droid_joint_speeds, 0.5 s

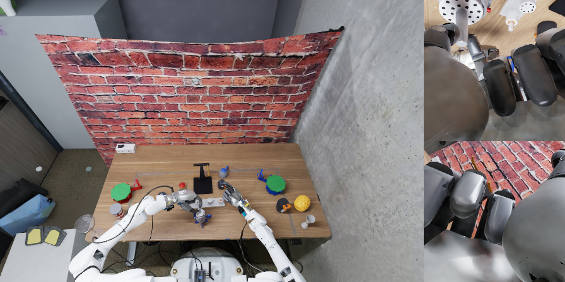R joints -56 -37 -23 -91 80 -1 26, 552 -110 217, 10 79 60, -69 -38 61, 61, tips -73 -128 230, -69 -203 231, -30 -140 134, -6 -137 139, 10 -146 127. L joints 33 64 41 -117 5 -13 -23, 423 32 184, -30 -42 -86, 88 -47 -8, 10, tips -53 160 214, -54 179 215, -28 153 120, -7 157 116, 12 162 110. Camera -71 -41 1339, 65 0 -76, -2 -100 -1

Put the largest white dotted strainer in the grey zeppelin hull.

[0.00, 0.00, 0.00, 0.00, 0.00, 0.00, 0.00, 0.33, 0.000, 0.000, 0.000, 0.000, 0.000, 0.000, 0.000, 0.000, 0.000, 0.000, 0.000, 0.000, 0.000, 0.000, 0.000, 0.03, 0.05, 0.00, -0.19, 0.22, 0.15, 0.06, 1.00, 0.000, 0.000, 0.000, 0.000, 0.000, 0.000, 0.000, 0.000, 0.000, 0.000, 0.000, 0.000, 0.000, 0.000, 0.000]
